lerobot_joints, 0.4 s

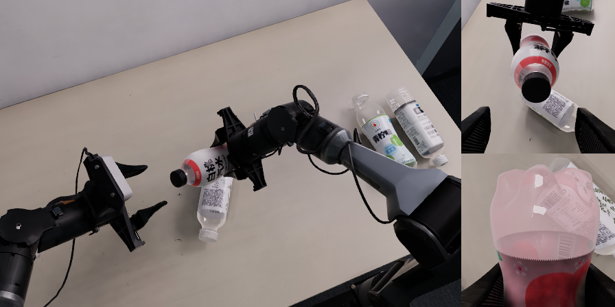R joints 20 96 -68 26 45 87, 343 -100 164, 27 43 -86, -94 -8 -34, 54. L joints -16 84 -59 -65 53 104, 294 52 265, 26 -80 -54, -96 -17 -21, 63. Camera 1 18 945, 40 -16 -90, -36 -93 0
{"right_j1.pos": 19.9, "right_j2.pos": 95.6, "right_j3.pos": -67.6, "right_j4.pos": 25.6, "right_j5.pos": 45.2, "right_j6.pos": 87.0, "right_grip.pos": 54, "left_j1.pos": -16.4, "left_j2.pos": 84.4, "left_j3.pos": -59.1, "left_j4.pos": -64.7, "left_j5.pos": 53.3, "left_j6.pos": 104.2, "left_grip.pos": 64}

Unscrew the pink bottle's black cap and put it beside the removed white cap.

{"right_j1.pos": 19.9, "right_j2.pos": 95.6, "right_j3.pos": -67.6, "right_j4.pos": 25.6, "right_j5.pos": 45.2, "right_j6.pos": 87.0, "right_grip.pos": 14, "left_j1.pos": -23.4, "left_j2.pos": 89.9, "left_j3.pos": -59.5, "left_j4.pos": -69.7, "left_j5.pos": 45.6, "left_j6.pos": 107.4, "left_grip.pos": 54}
